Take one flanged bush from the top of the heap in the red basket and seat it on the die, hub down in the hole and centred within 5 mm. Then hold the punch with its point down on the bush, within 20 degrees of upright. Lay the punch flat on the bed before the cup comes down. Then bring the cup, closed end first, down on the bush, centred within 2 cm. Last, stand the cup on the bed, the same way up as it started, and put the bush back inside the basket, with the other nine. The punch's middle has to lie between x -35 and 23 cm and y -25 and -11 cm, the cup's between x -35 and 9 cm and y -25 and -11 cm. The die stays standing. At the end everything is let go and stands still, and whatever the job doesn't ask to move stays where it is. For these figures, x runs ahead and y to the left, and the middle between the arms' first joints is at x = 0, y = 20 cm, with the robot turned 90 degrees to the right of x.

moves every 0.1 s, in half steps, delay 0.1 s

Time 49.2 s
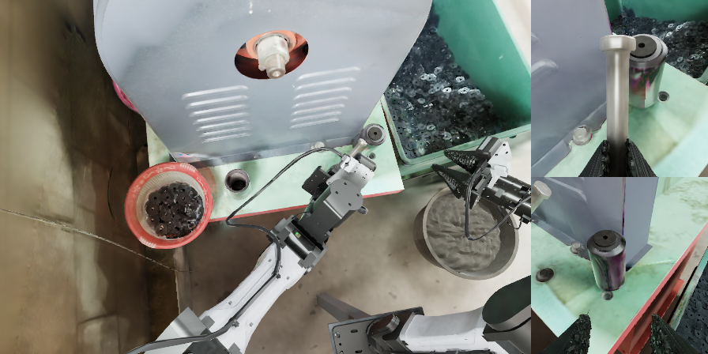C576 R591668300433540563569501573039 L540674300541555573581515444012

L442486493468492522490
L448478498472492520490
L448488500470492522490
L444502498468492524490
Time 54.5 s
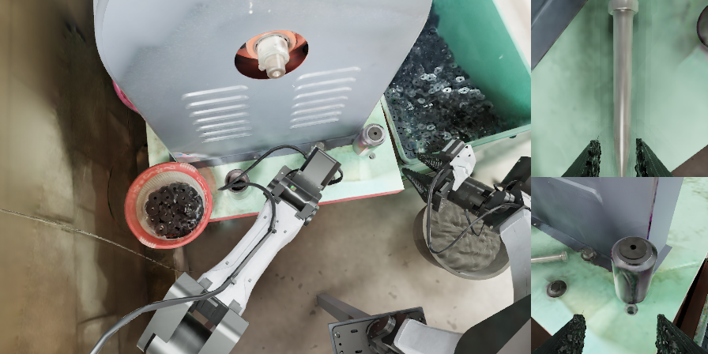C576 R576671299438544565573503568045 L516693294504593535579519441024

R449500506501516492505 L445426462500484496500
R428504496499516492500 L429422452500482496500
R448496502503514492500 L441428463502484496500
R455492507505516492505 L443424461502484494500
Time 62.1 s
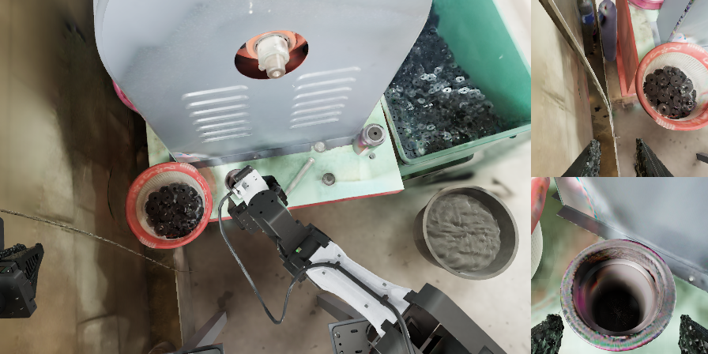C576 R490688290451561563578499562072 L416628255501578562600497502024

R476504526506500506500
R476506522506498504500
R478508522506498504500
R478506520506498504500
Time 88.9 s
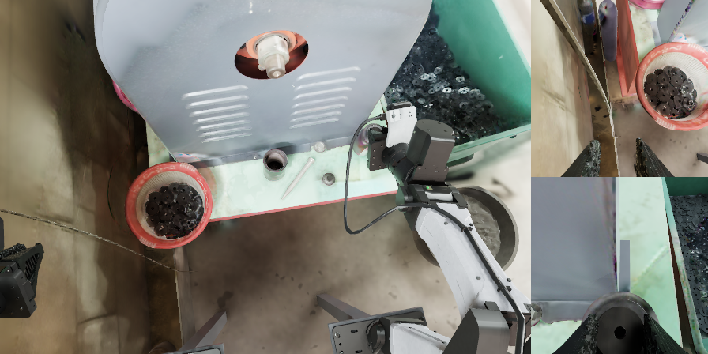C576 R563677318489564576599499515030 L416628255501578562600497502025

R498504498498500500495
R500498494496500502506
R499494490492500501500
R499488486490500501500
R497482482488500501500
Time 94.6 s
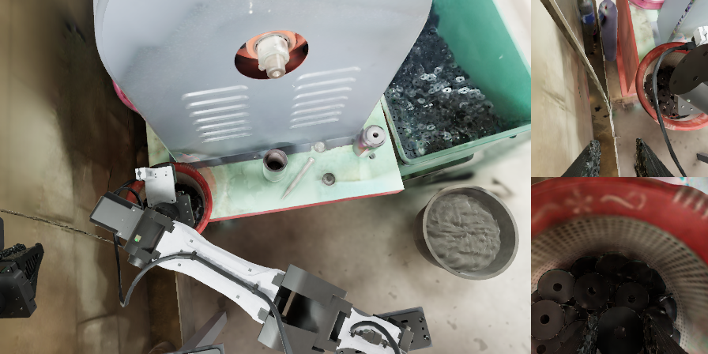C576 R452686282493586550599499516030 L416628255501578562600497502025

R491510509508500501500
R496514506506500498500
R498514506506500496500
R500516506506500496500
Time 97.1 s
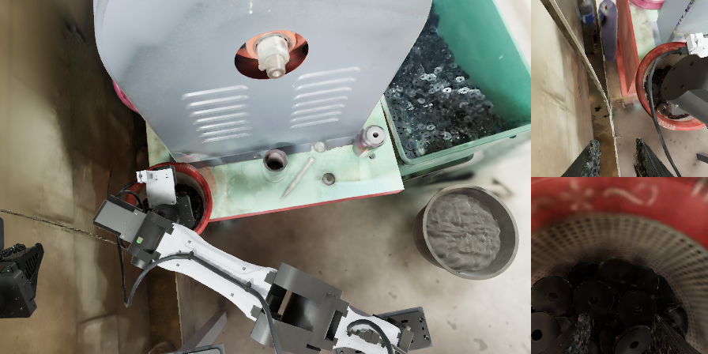C576 R451690283493584553599499515039 L416628255501578562600497502025

R504504498
R504490498
R504474498
R506448494
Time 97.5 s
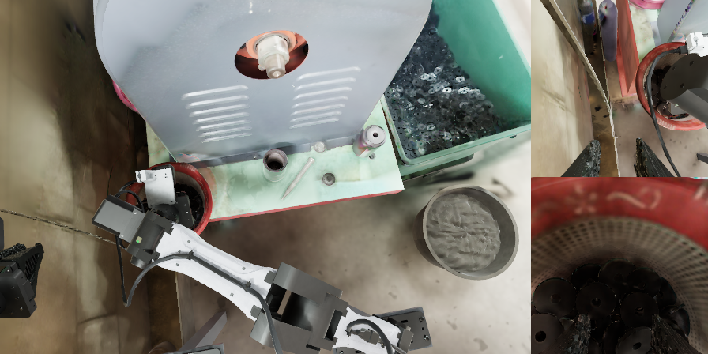C576 R450689284492584553599499515039 L416628255501578562600497502025

R511430491
R523406484
R536388475496500494500
R565386461496500494500
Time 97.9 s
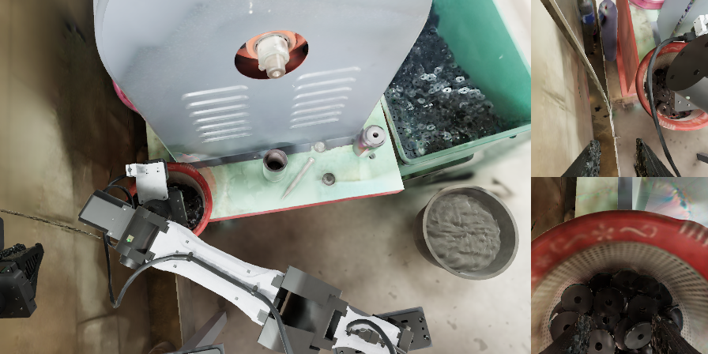C576 R449680284492584554599500515039 L416628255501578562600497502025

R590380451
R598384449
R592398453
R565438467
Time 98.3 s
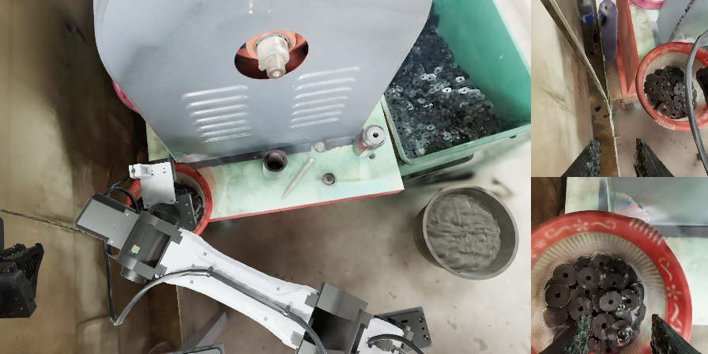C576 R458665279492584553599499516039 L416628255501578562600497502025

R544474477
R529492484
R525494486
R523492486
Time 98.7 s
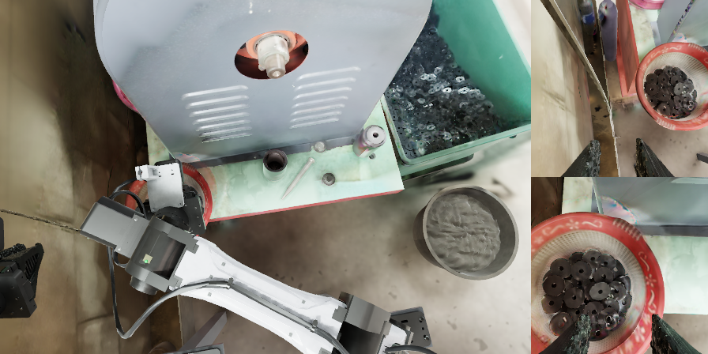C576 R462660277492584553599499516039 L416628255501578562600497502025

R523492486
R521488488
R513482493
R506480496
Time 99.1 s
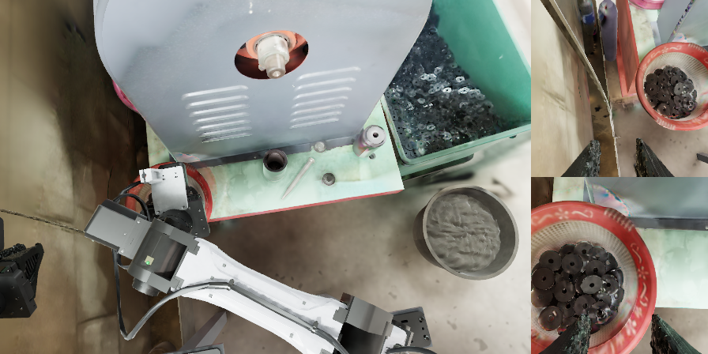C576 R464661276495585552599497516039 L416628255501578562600497502025

R502488498
hold
R498504500
R498504500
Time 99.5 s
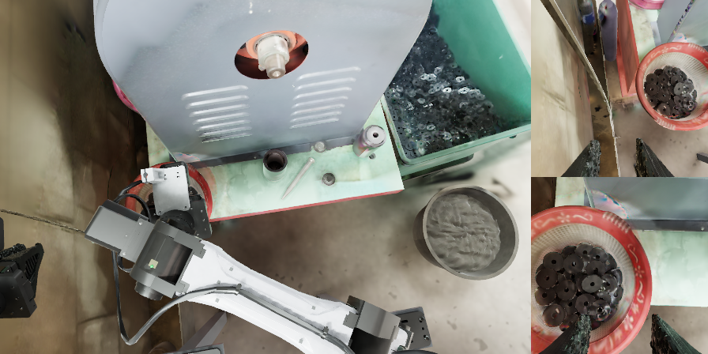C576 R465659275493585553599498515039 L416628255501578562600497502025

R498504500
R498504500
R498504502
R500504502
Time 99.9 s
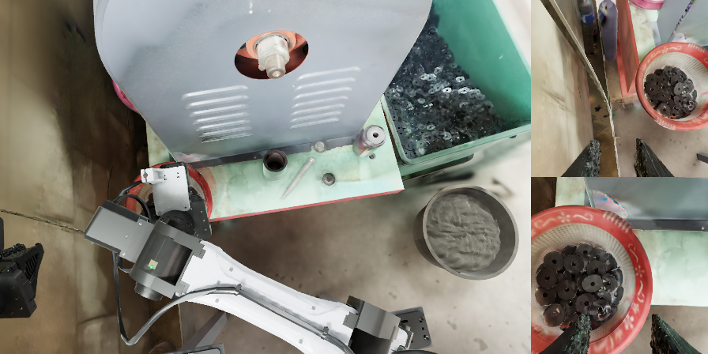C576 R465659275493585553599498515039 L416628255501578562600497502025

R500504502
R500504502
R498504502
R500504502
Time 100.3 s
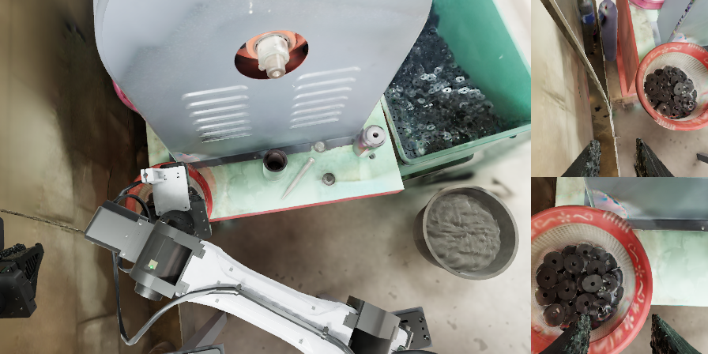C576 R465659275493585553599498515039 L416628255501578562600497502025

R500504502
R500504500
R500504500
R500504500
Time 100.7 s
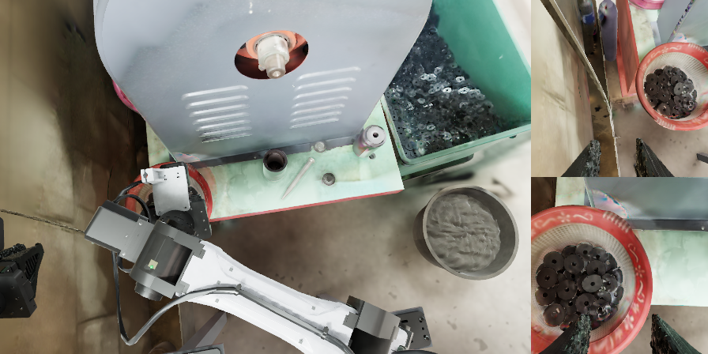C576 R465659275493585553599498515039 L416628255501578562600497502025

done
